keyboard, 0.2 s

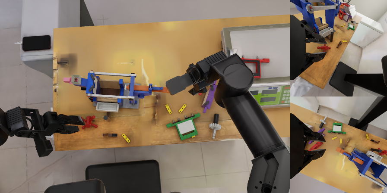R 168 929 242, -7 100 4, -43 -6 90, 32. L -273 1035 101, 61 79 4, -65 53 -54, 37. Camera 1113, 0 98 21, 100 0 0

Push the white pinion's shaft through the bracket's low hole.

R> d22 f10 s6 i1 q5 j1
